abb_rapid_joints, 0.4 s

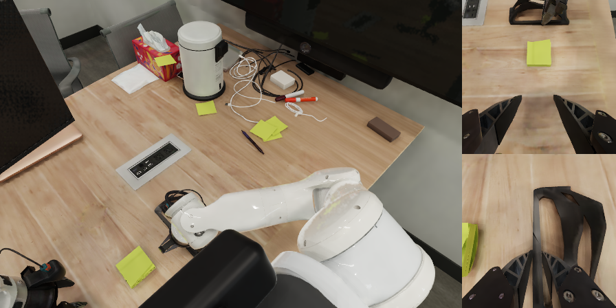R joints -65 -46 32 -115 106 30 -75, 361 -130 14, 38 1 -93, 1 -100 -1, 15. L joints 44 -34 -31 -103 -6 36 -69, 380 144 102, 0 -39 -92, -100 0 0, 56. Camera 9 12 815, 46 -44 -77, -69 -73 0
T_ROB_R: MoveAbsJ [-65.5,-45.8,32.0,-114.7,106.0,30.0,-75.3], vmax, fine, tool0;
T_ROB_R: g_MoveTo 14.9;
T_ROB_L: MoveAbsJ [43.6,-33.8,-31.3,-103.0,-5.5,36.2,-69.1], vmax, fine, tool0;
T_ROB_L: g_MoveTo 56.0;

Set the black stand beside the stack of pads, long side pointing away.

T_ROB_R: MoveAbsJ [-65.4,-45.9,31.6,-114.6,105.9,29.6,-75.8], vmax, fine, tool0;
T_ROB_R: g_MoveTo 28.9;
T_ROB_L: g_MoveTo 55.5;
